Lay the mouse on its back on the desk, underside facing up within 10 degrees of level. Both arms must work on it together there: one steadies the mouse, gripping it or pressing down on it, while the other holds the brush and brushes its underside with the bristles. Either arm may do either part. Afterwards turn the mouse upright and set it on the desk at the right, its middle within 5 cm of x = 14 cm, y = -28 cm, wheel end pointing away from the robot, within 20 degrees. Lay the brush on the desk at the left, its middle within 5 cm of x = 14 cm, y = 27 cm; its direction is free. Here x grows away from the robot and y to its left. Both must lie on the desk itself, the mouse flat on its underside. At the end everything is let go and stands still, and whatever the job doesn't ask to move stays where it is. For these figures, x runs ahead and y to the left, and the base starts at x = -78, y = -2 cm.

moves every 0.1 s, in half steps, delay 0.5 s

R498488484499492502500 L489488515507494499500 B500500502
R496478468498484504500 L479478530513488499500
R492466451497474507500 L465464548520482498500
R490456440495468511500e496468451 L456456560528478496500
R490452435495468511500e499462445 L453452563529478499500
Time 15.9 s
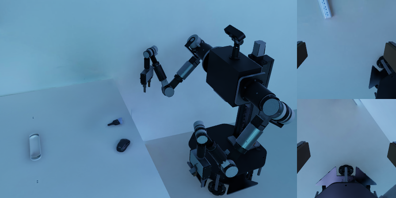C534 R492830776500600502540498592074e533827764 L564829546503600500462501593074e607821563 E500532

R493452432494468508500 L453452563527478498500
R491452433496466509500 L453452563528478496500
R490452435495466511500 L455450563529478497500
R491454433495466511500 L454450565529478497500e467454534
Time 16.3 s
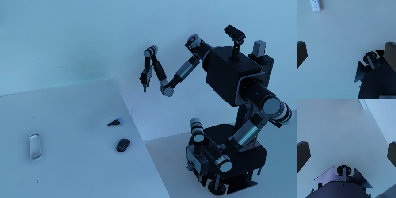C534 R491825768495600500525501597074e532824760 L559823554505599513452491587074e599816569 E500532

R491454433496468509500 L452450565528476496500e473458528
R492452434496468509500 L455452562527476498500
R492452436496466509500 L455452562529478499500
R492452436496466509500 L455452564529478497500
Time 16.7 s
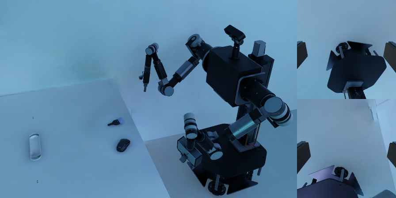C534 R489815754488599494500506600074e531816751 L550813567503594534437476574074e588805580 E500532

R492452434495466511500 L455450564528478496500e487472527
R490452433495466511500 L455450564528478496500e492482520
R492452434494468509500 L456452560528478496500
R492452434494468509500 L455452562529478497500
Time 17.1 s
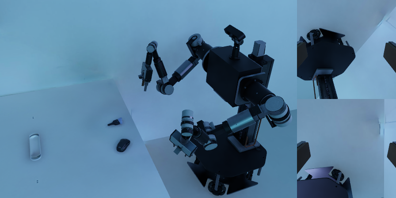C534 R487805740483598488475508597074e530809744 L540803580497585553424464554074e581796588 E500532

R492454434496466509500e484466491 L455452562529478497500
R492454434496466509500e480466496 L455452562528476496500e505516513
R491452438496468509500 L455452562527476498500e512534498
R492452436495468511500 L458456561528478496500
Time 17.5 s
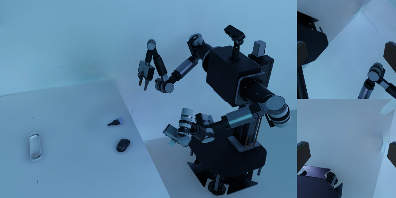C534 R484795726480596480451508587074e529801738 L530793594489572569415457531074e578790595 E500532

R492452436495466511500 L458456561528478496500
R494452435496466509500e488458504 L456456560528478496500e528532501
R494450435496468509500e490454509 L459456559526478495500e536526502
R492460451497474507500 L468464547521482496500
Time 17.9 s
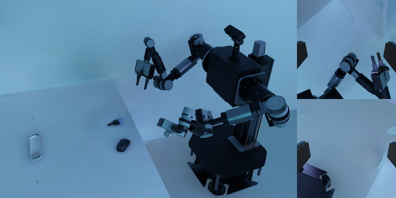C534 R483785712480594472430507571074e527793735 L519782607476556579411455505074e578789602 E500532

R496468462498480504500 L476472538517488496500
R499482480499490502500 L487484521509494499500e516506498
R502494496e490496509 L500496504e506506490
Re489502511
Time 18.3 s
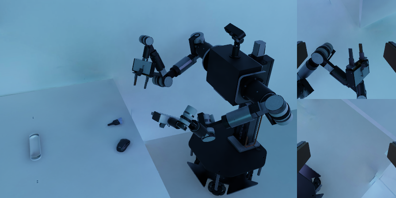C534 R481775697480591463414502551074e526785733 L509772620463539584411459480074e582796603 E500532

hold
hold
hold
hold
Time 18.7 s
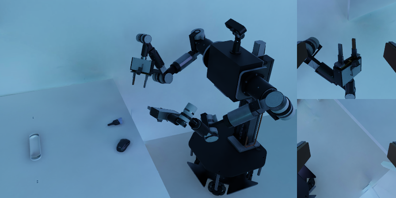C534 R480770691482590460409500541074e526779733 L505767626457531584413462469074e586798604 E500532

hold
B503504501
B506508502
B509512502
B512514502
B513516502
B514516502
B514516502
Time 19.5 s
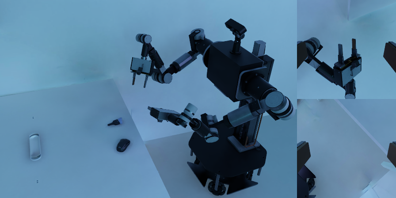C534 R480770691482590460409500541074e525779733 L505767626457531584413462469074e587798603 E500532

B514516502
B514516502
B514516502
B514516502
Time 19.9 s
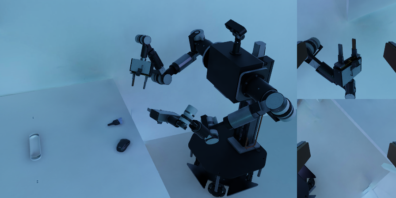C534 R479770686482590460409500540074e524779730 L505767622456531584413462469074e586798600 E500532

B514517502
B514517502
B514517502
B514516502
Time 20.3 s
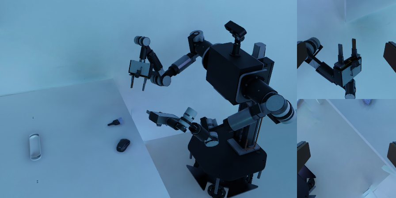C534 R478770681482590459408500540074e522779724 L503767617456531584413462469074e585798595 E500532

B514516502
B514516502
B514516503
B514516503
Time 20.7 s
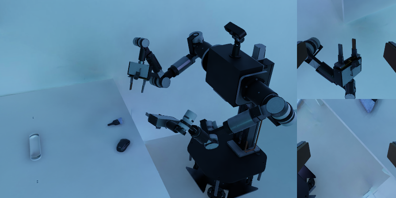C534 R476770675483590459408500540074e521779719 L502767611456531584413462468074e584798589 E500532

B514516503
B514516502
B514517502
B514517502
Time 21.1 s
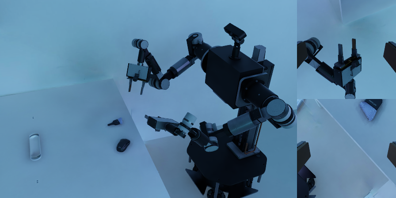C534 R475770670483590459408500539074e520779714 L501767606456531584413462468074e583798584 E500532

B514517502
B514516502
B514516502
B514516502
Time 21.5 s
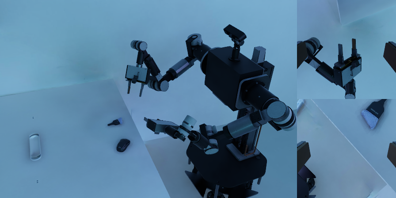C534 R474770664483590459408500539074e518779708 L500767600455531584413462468074e582798579 E500532

B513516502
B513516502
B514516502
B514516502
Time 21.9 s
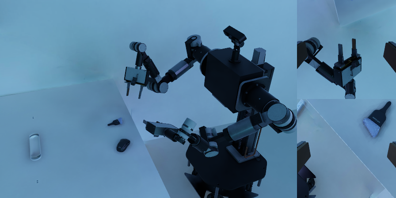C534 R473770659483590459408500539074e517779703 L499767595455531584413462467074e581798574 E500532

B514516502
B514517502
B514517502
B514517502
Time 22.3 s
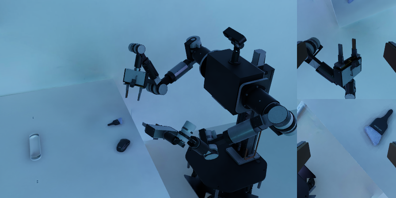C534 R471770653483590459408500538074e515779697 L498767589455531583413462467074e580798569 E500532

B514516503
B514516503
B514516502
B514516502
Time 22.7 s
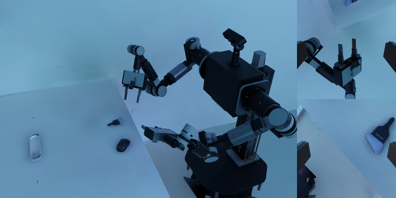C534 R470770648483590459408500538074e514779692 L497767584454531583414462467074e579798564 E500532

B514516502
B514516502
B514516502
B514516502
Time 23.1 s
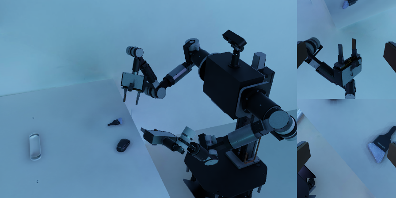C534 R469770642483590459407500538074e513779687 L496767578454531583414462466074e578798559 E500532

B514516502
B514517502
B514517503
B514517503
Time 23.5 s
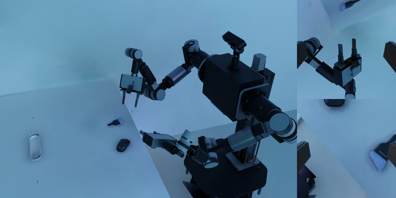C534 R468770637484590459407500537074e511779681 L495767573454531583414462466074e577798553 E500532

B514516502
B514516502
B514516502
B514516502
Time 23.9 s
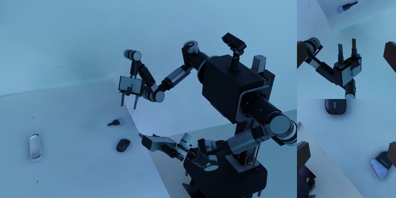C534 R467770631484590459407500537074e510779676 L494767568453531583414462466074e577798548 E500532

B514516502
B514516502
B514516502
B514516502
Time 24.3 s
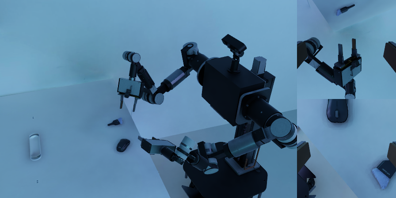C534 R465770626484590459407500537074e509779670 L494767562453531583414462466074e576798543 E500532

B514516502
B514516502
B514517502
B514517503
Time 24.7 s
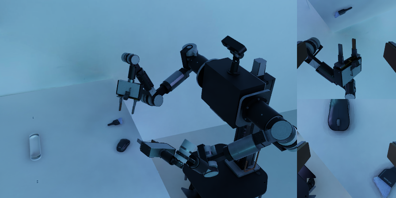C534 R464770620484590459407500536074e507779665 L493767557453531582414462465074e575798538 E500532

B514517503
B514516502
B514516502
B514516502
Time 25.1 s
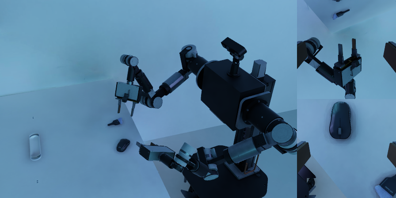C534 R463770615484590459407500536074e506779660 L492767551453531582414462465074e574798533 E500532

B513516502
B514516502
B514516502
B514516502
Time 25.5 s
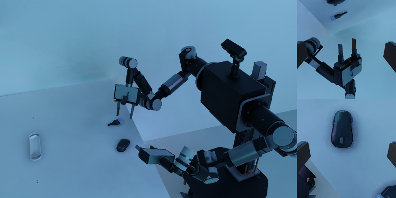C534 R462770609484590459407500536074e505779654 L491767546452531582414462465074e573798528 E500532

B514516502
B514516502
B514516502
B514516503
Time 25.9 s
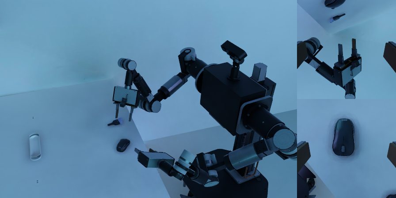C534 R461770603484590459406500535074e504779649 L490767540452531582415462464074e573798522 E500532

B511513502
B507509501
B505505501
hold
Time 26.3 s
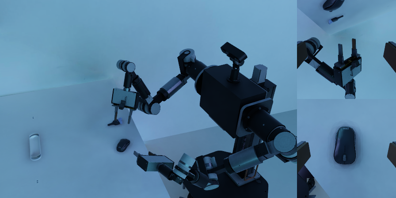C534 R460770598485590459406500535074e502779644 L489767535452531582415462464074e572798517 E500532

hold
hold
hold
R500508500503500499500 L494496508501498498500
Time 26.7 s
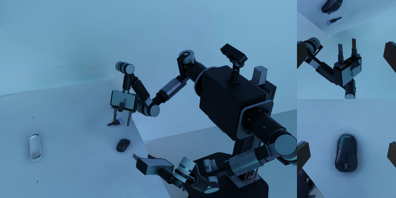C534 R459770593485590459406500535074e501779639 L489767530451531582415462464074e571798513 E500532

R501518498505502498500 L489494517503498499500
R501524498505502498500 L489492523504498500500e511516483
R502526501505500498500e486516520 L489492523504496500500e515522474
R502526501505500498500e482518523 L490498520503496499500
R498526504505502498500 L489494523503498499500
R500526500505502498500 L489490523504498500500e509512482
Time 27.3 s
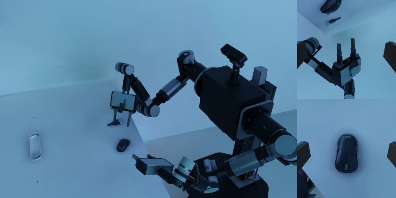C534 R459771593485590460406500535074e501780639 L488767531451531581415463463074e571798513 E500532

R500524500505502498500 L489490523504496500500e513516469
R502520501505502498500 L489498522503496499500
R502520501505502498500e489506514 L489494523503498499500
R501518498505500498500e485506517 L489492523504498500500e506508478
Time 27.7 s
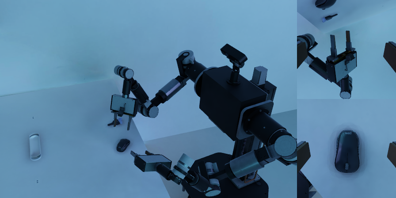C534 R460777592486592463407500535074e500783641 L485765536449529581416464459074e573801511 E500532

R499516502507500499500 L489492523504496500500e510512467
R500514500505502498500 L490498520504496497500
R500512500505502498500 L489492523
R502510501506502496500 L489490523503498499500e505502476
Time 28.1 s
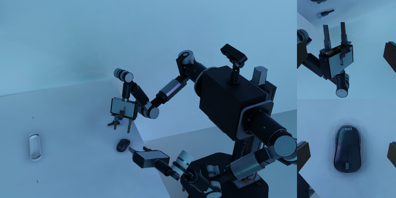C534 R460782593487594467407500537074e501785642 L483764541447526580417466456074e575803509 E500532

R500510500505502498500 L489490523504496500500e509506464
R500508500505500498500e488498510 L489496519503496499500
R502508501505500498500e486498511 L489494522503496499500
R499506502505502498500 L490494520504496500500e505502476
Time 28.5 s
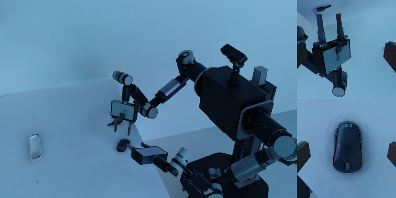C534 R460785593488595471407500538074e499786644 L480762545445524580418468453074e576805506 E500532

R500506500 L491494518e509502460
R500506500 L493500514503498499500
R500506500 L492494516504496500500
R500504500 L493494514e505500467
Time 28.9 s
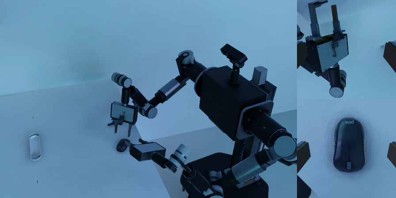C534 R460788593490596476408500538074e498786645 L477760550443522579419469450074e577805503 E500532

R500504500 L494494513504498500500e507496450
R500504500 L495500506503496499500
R500504500 L496498509503496499500
R500504500e491500509 L496496509504496500500e505498471
